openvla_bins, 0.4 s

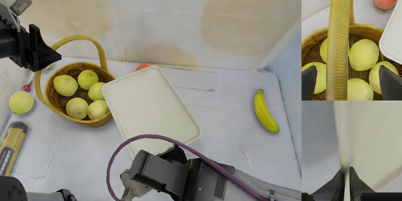R 54 140 582, -21 -4 98, -38 -92 -12, 4. L -256 -127 531, 56 -37 74, 79 51 -33, 60. Camera 700, -1 -48 -88

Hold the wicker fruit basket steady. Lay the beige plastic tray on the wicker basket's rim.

114 135 121 123 102 80 0 119 126 112 130 127 128 177
